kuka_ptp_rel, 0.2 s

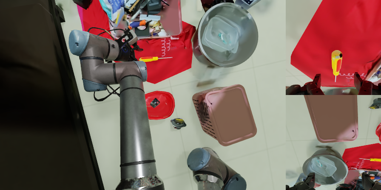R joints 45 -127 110 -95 -71 -42, 371 -283 413, 49 -4 -87, 3 100 -3, 87. L joints 86 -51 86 -127 -135 89, 683 78 72, -6 -72 -69, 100 -8 0, 66. Camera 521 153 654, -6 -7 -100, -20 -98 8

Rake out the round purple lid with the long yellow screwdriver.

L: PTP_REL {A1 -0.31, A2 1.68, A3 0.66, A4 -2.91, A5 0.01, A6 -0.41}
L: GRIP(55.0)
